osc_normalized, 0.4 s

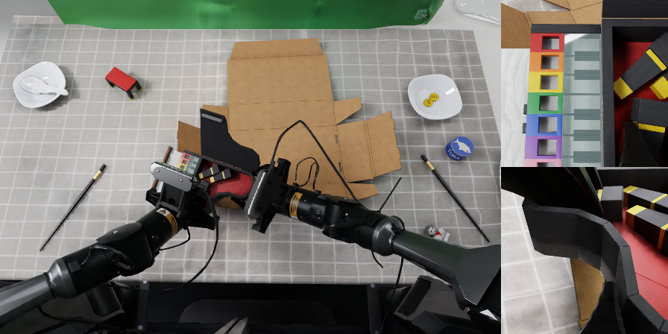R 219 31 134, 39 76 -51, 92 -35 19, 55. L 202 117 136, 59 -34 -73, -40 -91 10, 18. Camera 2 2 856, 34 2 -94, 2 -100 -2

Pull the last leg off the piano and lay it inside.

[-0.038, -0.004, -0.031, 0.020, -0.006, 0.059, 0.19, -0.025, 0.139, 0.171, 0.061, 0.031, 0.062, 0.60]
